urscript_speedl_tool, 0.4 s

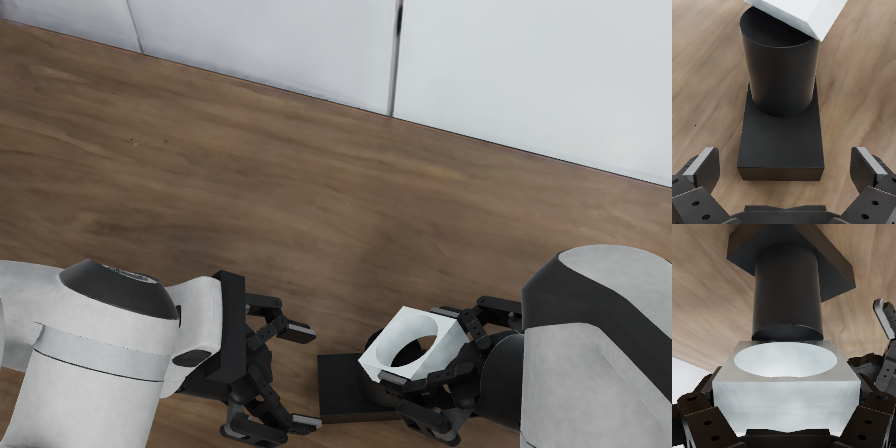R 74 689 283, -61 63 49, -62 0 -78, 69. L -27 777 288, 76 64 6, 7 0 -100, 85. Camera 833, 0 86 52, 100 0 0

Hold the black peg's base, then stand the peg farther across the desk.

speedl(in_tool([0.000, 0.000, 0.001, 0.00, 0.00, 0.00]), a=5) # right
rq_move(166) # right
speedl(in_tool([-0.007, -0.001, 0.025, -0.02, 0.00, 0.02]), a=5) # left
rq_move(1) # left
